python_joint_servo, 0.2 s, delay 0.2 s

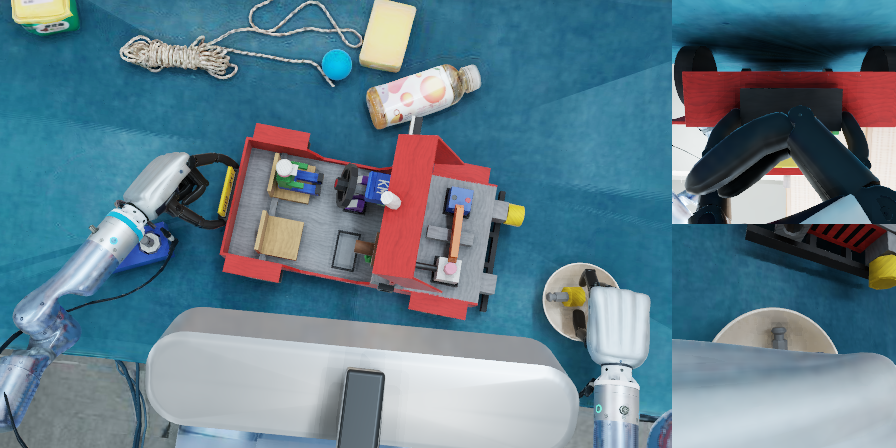R joints 34 -95 -33 -82 -43 105 -8, 331 -352 52, 29 50 -81, 94 0 34, 36, tips -33 97 114, -52 124 135, -53 87 95, -55 85 65, -70 83 53. L joints -9 -108 -68 -63 16 -23 75, 420 199 72, -8 -96 -26, 100 -9 0, 81, tips 28 86 132, 44 151 140, 38 76 82, 48 74 63, 62 70 51. Camera 222 6 1112, 17 2 -99, 12 -99 0
right.servo_j([0.598, -1.659, -0.580, -1.431, -0.759, 1.840, -0.144])
right.gripper.move(0.036)
right.move_thumb(-0.033, 0.097, 0.114)
right.move_index(-0.052, 0.124, 0.135)
right.move_middle(-0.053, 0.087, 0.095)
right.move_ring(-0.055, 0.085, 0.065)
right.move_little(-0.070, 0.083, 0.053)
left.servo_j([-0.150, -1.892, -1.192, -1.097, 0.287, -0.394, 1.315])
left.gripper.move(0.081)
left.move_thumb(0.028, 0.086, 0.132)
left.move_index(0.044, 0.151, 0.140)
left.move_middle(0.038, 0.076, 0.082)
left.move_ring(0.048, 0.074, 0.063)
left.move_little(0.062, 0.070, 0.051)

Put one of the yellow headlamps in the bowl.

right.servo_j([0.660, -1.527, -0.621, -1.642, -0.817, 1.908, -0.165])
right.gripper.move(0.047)
right.move_thumb(-0.033, 0.097, 0.115)
right.move_index(-0.052, 0.125, 0.135)
left.servo_j([-0.149, -1.887, -1.188, -1.110, 0.287, -0.380, 1.316])
left.gripper.move(0.094)
left.move_thumb(0.029, 0.084, 0.134)
left.move_index(0.043, 0.154, 0.140)
